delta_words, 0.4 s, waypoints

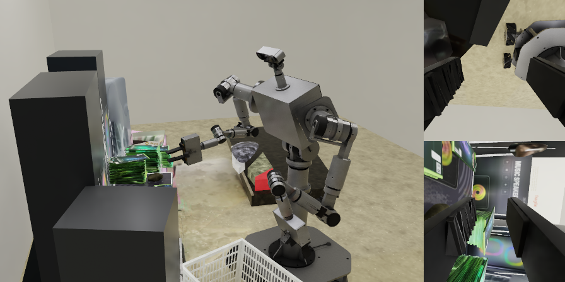R -207 742 1811, -88 13 -46, -10 -99 -8, 34. L 328 884 1255, 35 92 18, -43 -1 90, 72. Base. Camera 883, 0 34 94, 100 0 0

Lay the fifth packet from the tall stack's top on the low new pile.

R left 41 down 5 away 29 tipaway 2 cw 34 tipright 10 close 1 L right 0 tipaway 0 B500500498
